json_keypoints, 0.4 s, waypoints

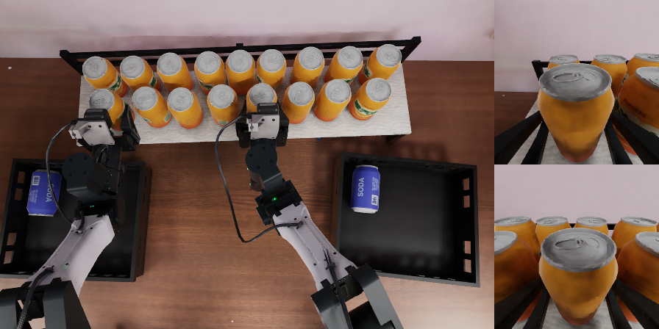R 566 -22 166, 98 3 -18, 3 -100 1, 66. L 550 309 171, 99 4 -15, 4 -100 0, 66. Camera 297 -4 849, 19 2 -98, 1 -100 -1
{"right": {"points": [447.7, -25.9, 186.9, 564.2, 20.9, 165.2, 567.2, -64.9, 165.9]}, "left": {"points": [431.3, 304.0, 188.5, 551.7, 266.2, 170.7, 547.9, 352.1, 170.4]}}

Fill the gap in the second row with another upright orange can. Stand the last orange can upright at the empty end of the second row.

{"right": {"points": [452.1, -26.9, 177.9, 569.6, -0.1, 158.6, 571.2, -45.4, 158.8]}, "left": {"points": [434.3, 303.1, 178.5, 553.8, 285.1, 161.5, 552.2, 329.5, 161.6]}}
